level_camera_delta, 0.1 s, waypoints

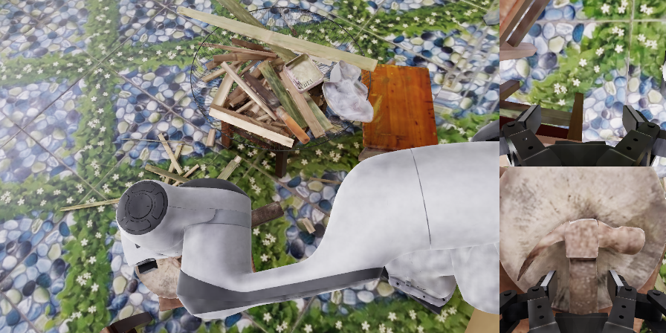R -142 682 95, -1 100 0, -38 -1 92, 52. L -127 669 -169, 1 100 -3, 79 -2 -61, 85. Camera 987, -2 92 38, 100 2 0

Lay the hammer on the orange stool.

R500501501499500499460
